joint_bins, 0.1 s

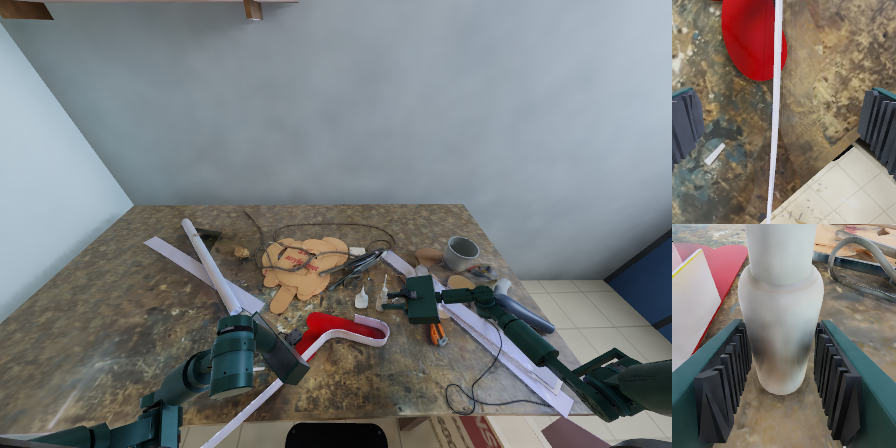R joints -84 66 83 -70 96 63 -95, 471 -171 51, 15 89 -43, 98 -17 -1, 32. L joints 63 103 -36 -110 -10 124 -34, 267 115 134, 18 -15 -97, -68 -74 -1, 80. Torso joints 213. Base. Camera 55 1 775, 75 1 -66, 1 -100 0

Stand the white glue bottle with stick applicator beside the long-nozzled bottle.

128 129 128 130 128 128 126 83 128 128 128 128 128 128 128 255 128 128 128 128
